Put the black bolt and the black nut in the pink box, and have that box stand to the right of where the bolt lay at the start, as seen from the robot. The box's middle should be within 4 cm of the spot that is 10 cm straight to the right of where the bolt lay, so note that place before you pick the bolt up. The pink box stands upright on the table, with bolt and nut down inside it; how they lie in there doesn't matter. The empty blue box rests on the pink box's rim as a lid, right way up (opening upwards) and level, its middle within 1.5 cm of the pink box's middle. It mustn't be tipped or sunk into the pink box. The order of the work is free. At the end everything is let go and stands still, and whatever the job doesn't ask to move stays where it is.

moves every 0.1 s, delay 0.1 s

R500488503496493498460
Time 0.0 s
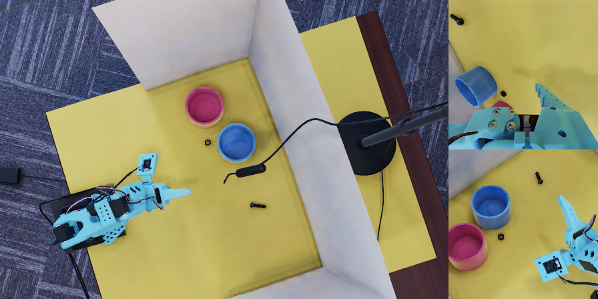C585 R467865262554581525418557493114

R501475508493484495460
R503473519495481496460
R504477529498479498460
R505483535499478497460
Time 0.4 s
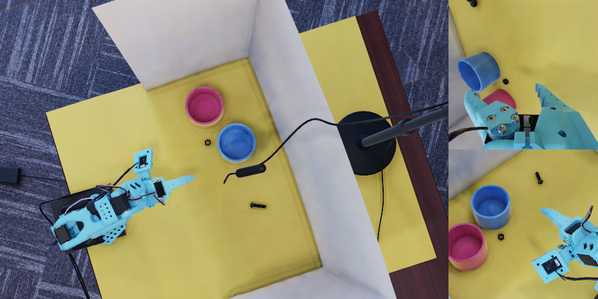C585 R467857268548582530422556472059

R505488537499478496469
R504493535498478496485
R503495533497479495495
R503497529496480494500
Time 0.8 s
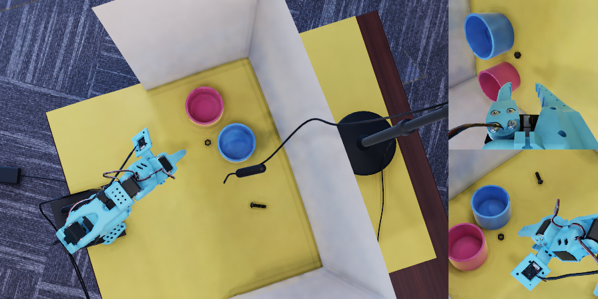C585 R469854280542582539433557452029

R502498527496480493500
R502498525496480492500
R502498523496481491500
R502498520496481491500
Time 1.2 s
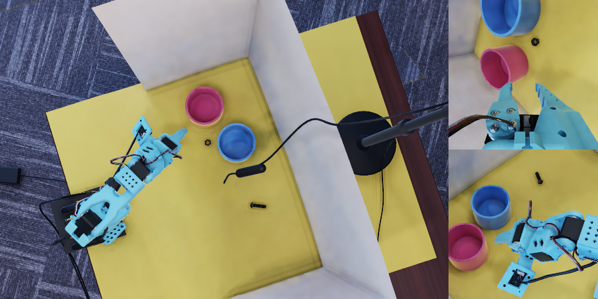C585 R471854290537582544455557431029

R501498519495481491500
R500498517495481491500
R500497516496482490500
R501497515496482490500
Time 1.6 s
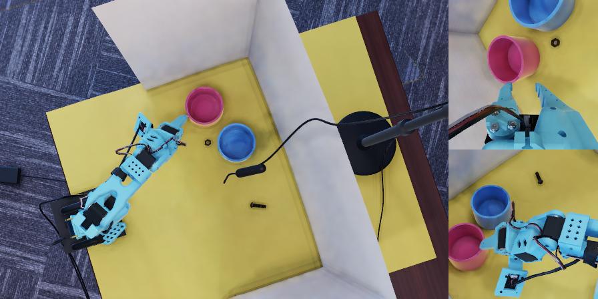C585 R472854296535582545480554418029

R500498514495482490500
R500498513495482490500
R500497512495482489500
R499498512495482489500
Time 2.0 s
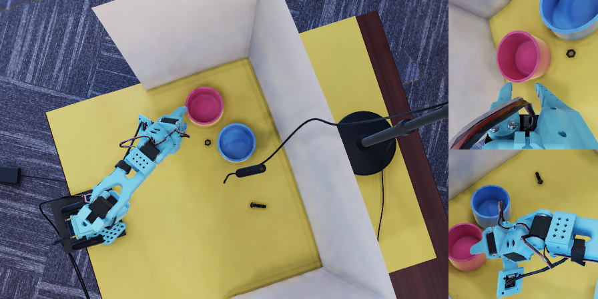C585 R473854300534582546506547412029

R499499511495482489500
R499499511495482490500
R500497511496482489500
R499498511496482489500
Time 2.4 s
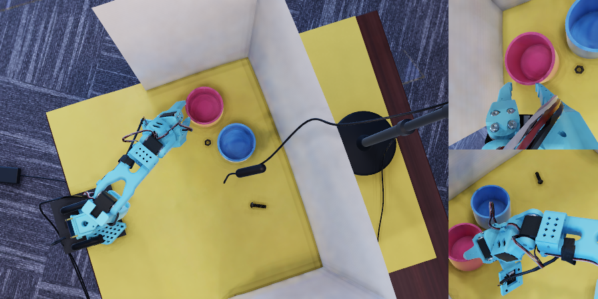C585 R473854303534582547533537413029

R499499511495482490500
R499498512495482490500
R499498512496482489500
R499499511496483490500
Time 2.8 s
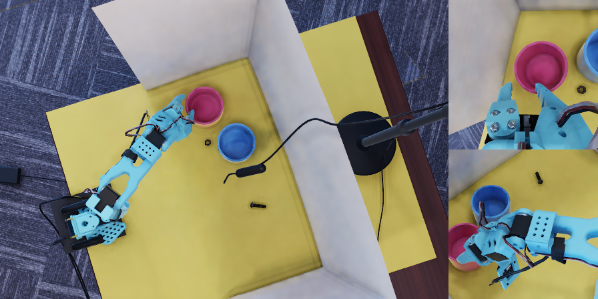C585 R474854306533581548557524421029

R499499510495483490500
R499499511495482489500
R499500510495483490500
R498500507497489494500
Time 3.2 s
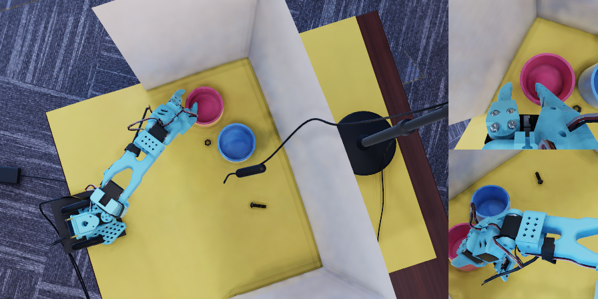C585 R475854309533580549573511433029

R498501506498491495500
R498501508498489494500
R499502509498489494500
R498500508499493496500
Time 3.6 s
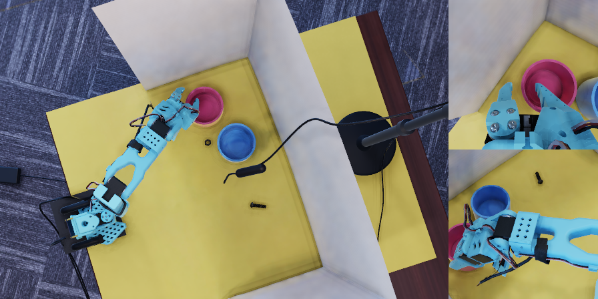C585 R475856311532581549581503442029

R497499505500496498500
R497498504501497498500
R497499503500497498500
R497498503501497498500
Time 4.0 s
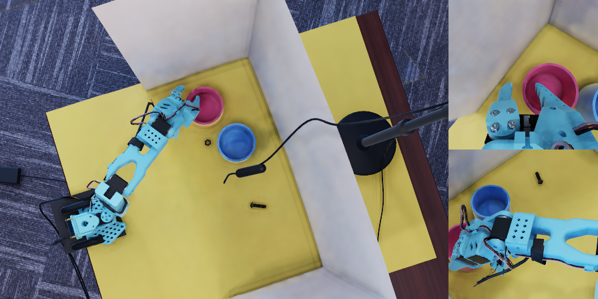C585 R475856312532581550583502444029

R497498503501497499500
R499499502
hold
hold
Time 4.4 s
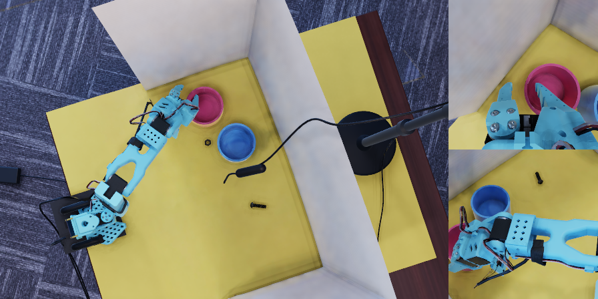C585 R474856312532581550584501445029

hold
R500509499
R499519498
R496521498
R494517500499499501500
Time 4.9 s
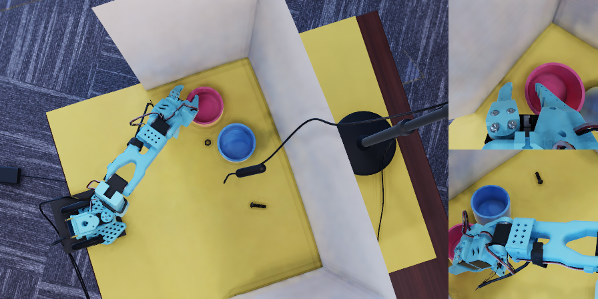C585 R474860312532580551584501446029

R495512502499498501487
R497510500499499501487
R498505500500499500476
R499503500500500500483
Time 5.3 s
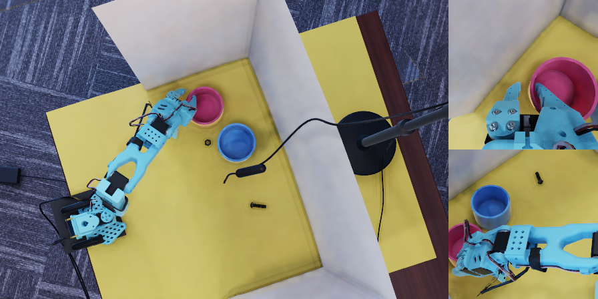C585 R473863313531580552585501448008

R500502499500500500493
R500502499
hold
hold
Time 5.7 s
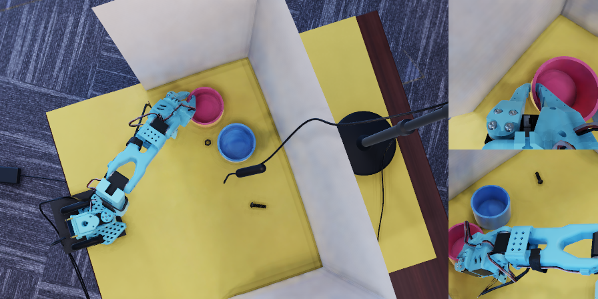C585 R472864313531580552585501448005

R500493500
R501485500
R501474500
R502463502
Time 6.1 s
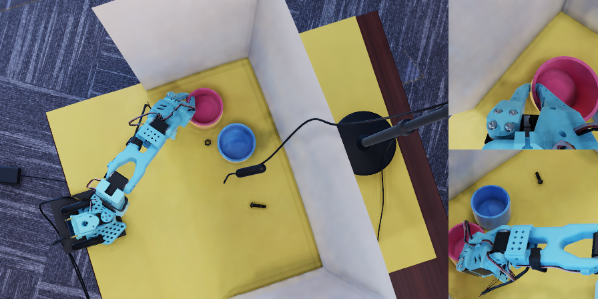C585 R472862312529582549585501448005

R502472503503500498496
R501488502503500499496
R500495501
R500495501
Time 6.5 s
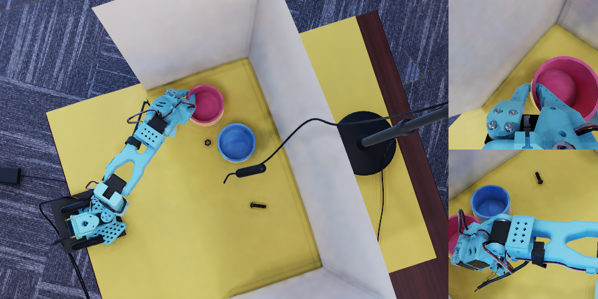C585 R473855313530581550585501448005

R500496501
R500495501
R500496501
R500497501
R500498500
hold
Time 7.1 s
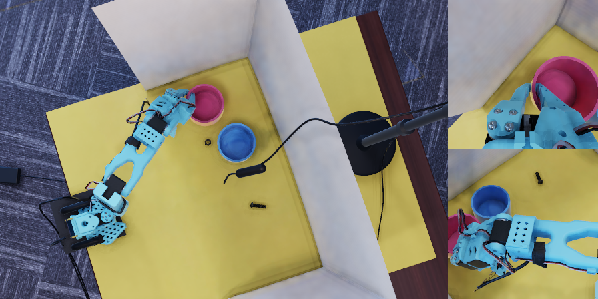C585 R473854313530581550585501448005

hold
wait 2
R505486494500503500496
R510472488500506500496
R516470482502510499496
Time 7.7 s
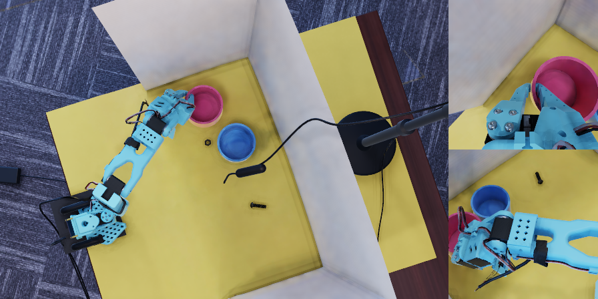C585 R472851312530582549585500448005

R520479475501513499496
R519484474500513500496
R520489473500514500496
R521493470500515500496
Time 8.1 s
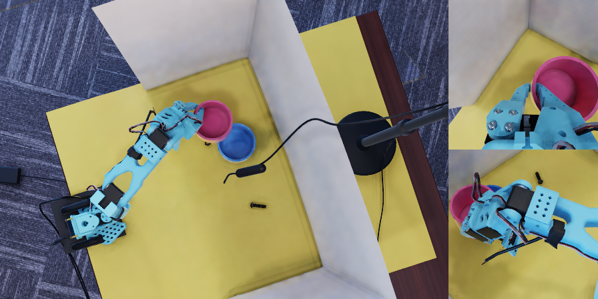C585 R480842301539581544575500434005

R519496471500514500496
R518498471500514500496
R520500470499516501496
R518499473499514501496
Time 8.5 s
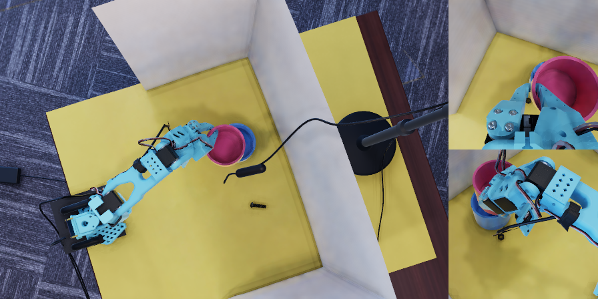C585 R488840290548580535560499420005

R518502473499514501496
R520501471500515500496
R519502473500514500496
R519502473500514501496
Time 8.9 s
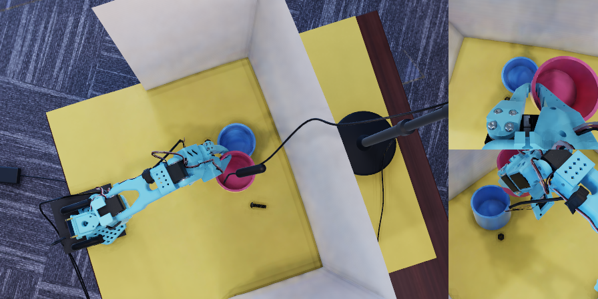C585 R494840280553581526546499411005

R521502470500515501496
R520502471500514500496
R518504472500514501496
R520504469500515501496
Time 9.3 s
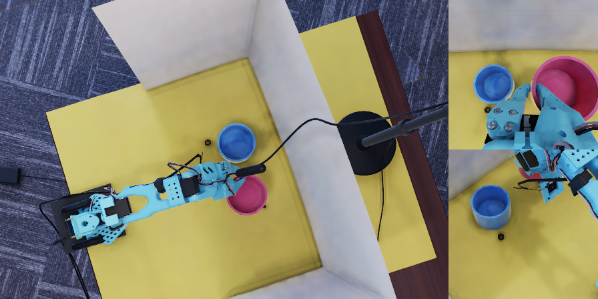C585 R502840269558580516529498404005

R521505467500515501496
R513504480500509501496
R512506481500508501496
R517509474500511500496
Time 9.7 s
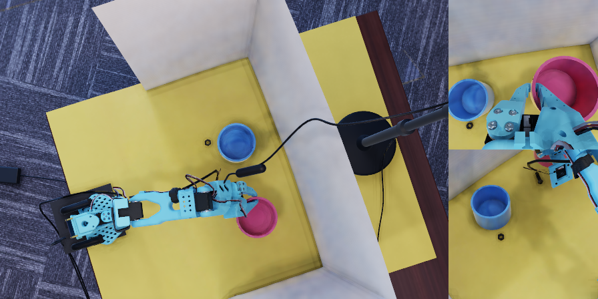C585 R509841259559580507514498401005

R520511467500513501496
R513508478500509501496
R511513481501507500496
R514522478501508501496
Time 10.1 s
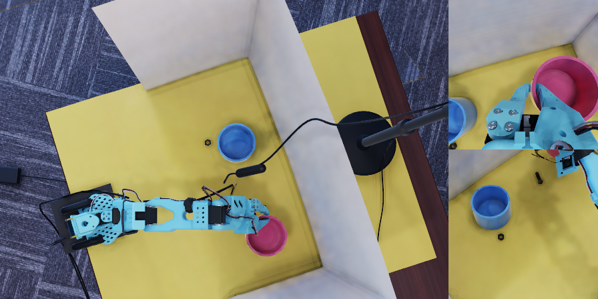C585 R515844250559580499502498400005

R516525474501510501496
R511528482501507500496
R507533488501505499496
R501527493501503502496
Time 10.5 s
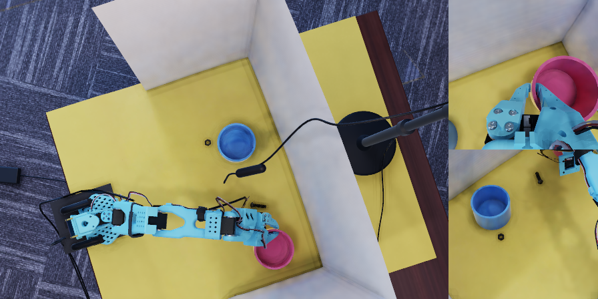C585 R520854243560580495493499400005

R499520495
R500520497
R498519497
R499513498
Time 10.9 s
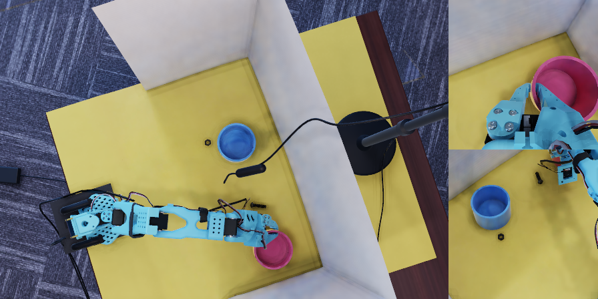C585 R520864242558581495492500400005

R500506498501501500519
R499505498501501501519
R499505498501501501515
R499505498
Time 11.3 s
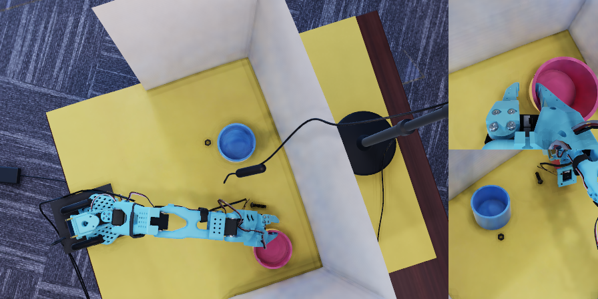C585 R520864242559580495492500400022

R499504498
R498504498
R499504498
R500493495500502500500
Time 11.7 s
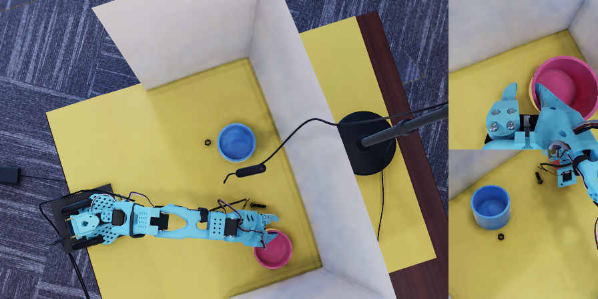C585 R520864242559581495491500400023

R501482492500503500500
R501473495
R500466498
R500480500
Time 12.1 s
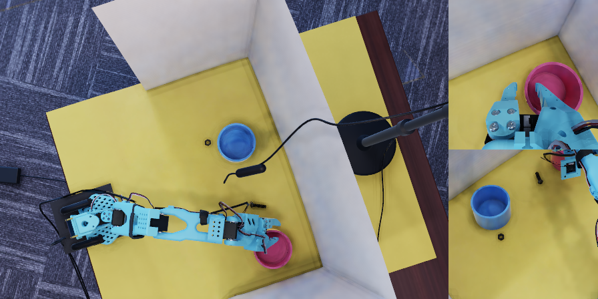C585 R520854240559580493488500401023

R501495500
R499503500
hold
hold
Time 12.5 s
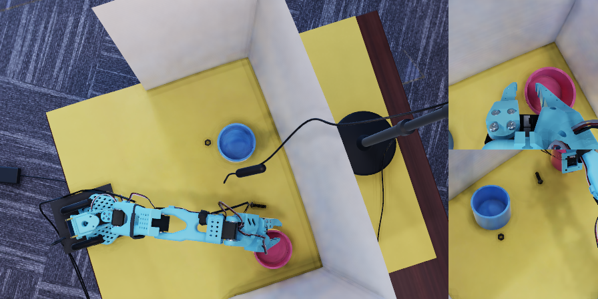C585 R521852240560580493488500401023

R493500514502499503505
R487498527505497504505
R483501531506497508500
R481505531506498511500
R487505518503499508500
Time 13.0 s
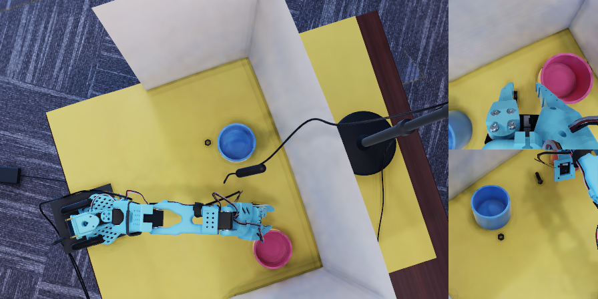C585 R515854249551586499487507401027

R493510510501499507500
R494517508501500509500
R495518509501500509500
R497511506501499505500
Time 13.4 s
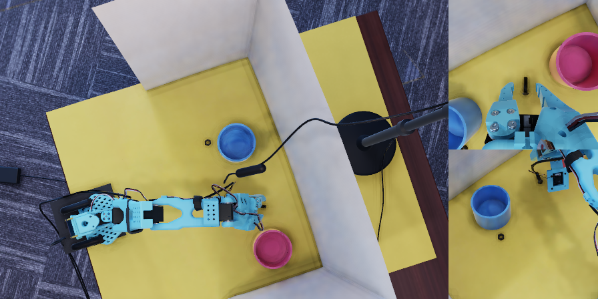C585 R512859252541591501486507401027

R499509504500499504500
R499510503500499504500
R498510502500500504500
R499507503500500503500
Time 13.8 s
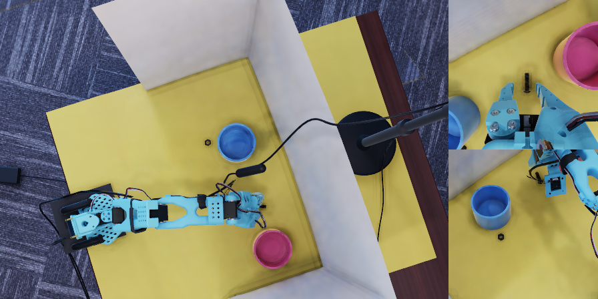C585 R512862253537593501485507401027

R500508503500499503500
R499508502500499503500
R499507503500500504500
R500504502
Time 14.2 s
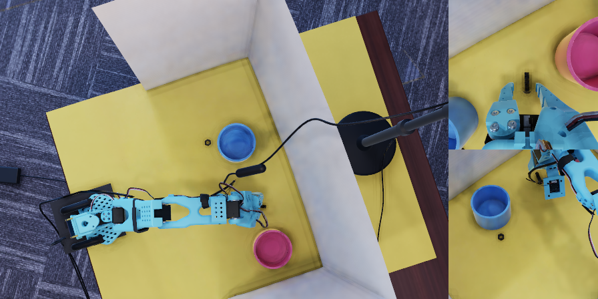C585 R511865253532595501484506401027

R500502503
R500500502
R499500502
hold
R500501502
hold
